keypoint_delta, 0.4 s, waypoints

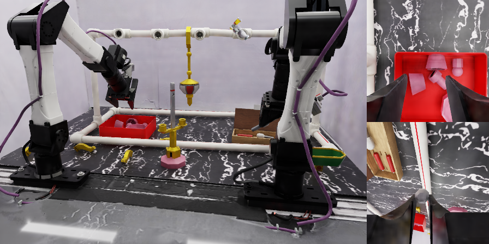R 253 264 808, 1 97 22, -21 22 -95, 19. L -231 274 1055, 12 64 76, 99 1 -16, 60. Camera 383, 0 31 95, 100 0 0

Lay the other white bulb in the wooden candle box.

R580519625444512404442485431 L500500500504500499496500501
